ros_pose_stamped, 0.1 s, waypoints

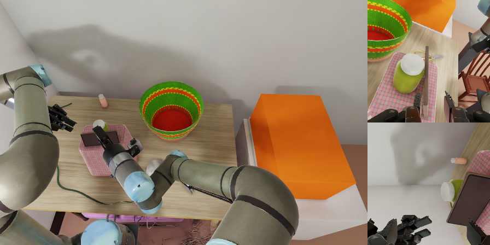R 317 306 401, 71 62 -33, -25 -22 -94, 88. L 386 456 360, -11 -74 -67, -93 -15 33, 32. Camera -102 4 1124, 57 0 -82, 3 -100 2
right_pose: {position: {x: 0.3171, y: 0.3058, z: 0.4014}, orientation: {x: -0.742, y: 0.337, z: -0.242, w: 0.527}}
right_gripper: {position: 0.0876}
left_pose: {position: {x: 0.3865, y: 0.4557, z: 0.3599}, orientation: {x: 0.735, y: -0.542, z: 0.190, w: 0.361}}
left_gripper: {position: 0.0321}

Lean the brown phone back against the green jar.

right_pose: {position: {x: 0.3170, y: 0.3051, z: 0.4020}, orientation: {x: -0.742, y: 0.335, z: -0.240, w: 0.529}}
right_gripper: {position: 0.0874}
left_pose: {position: {x: 0.3864, y: 0.4580, z: 0.3659}, orientation: {x: 0.735, y: -0.543, z: 0.190, w: 0.360}}
left_gripper: {position: 0.0316}
